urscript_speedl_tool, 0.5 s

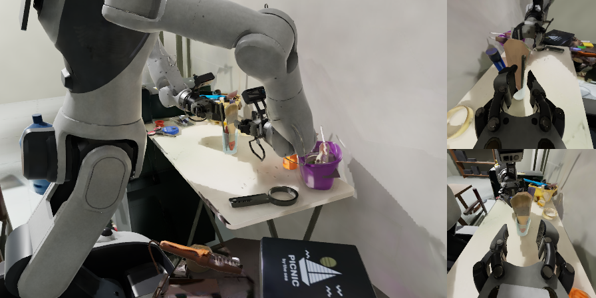R 64 390 1098, -50 9 86, 86 -6 50, 59. L -13 401 1183, 71 11 -70, -71 7 -71, 18. Camera 536, 0 41 91, 100 0 0

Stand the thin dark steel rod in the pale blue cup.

speedl(in_tool([0.000, 0.000, 0.000, 0.00, 0.00, 0.00]), a=5) # right
rq_move(126) # right
speedl(in_tool([0.021, -0.002, -0.067, 0.00, 0.01, 0.00]), a=5) # left
rq_move(198) # left
